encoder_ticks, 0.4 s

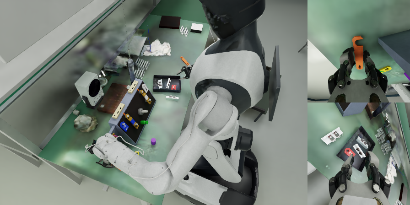R joints -37 14 -21 -131 -76 22 -3, 260 -289 128, 71 41 -57, 70 -46 55, 35. L joints 56 -38 -49 -76 29 1 -66, 408 417 16, 11 -3 -99, -17 -98 1, 25. Camera 48 628 995, 26 -56 -79, -91 -41 0
1628,2203,1812,556,1184,2300,2013,35,2689,1612,1495,1182,2380,2056,1292,25

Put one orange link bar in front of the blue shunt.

1628,2203,1812,556,1184,2300,2013,35,2679,1685,1455,1090,2335,2088,1226,0
